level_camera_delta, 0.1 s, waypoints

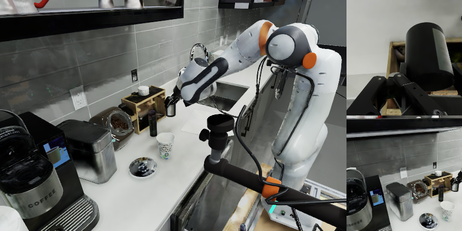R -15 521 1033, -41 82 40, -70 0 -72, 62. Camera 851, 0 50 87, 100 0 0

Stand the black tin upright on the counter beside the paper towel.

R477579511501500502460
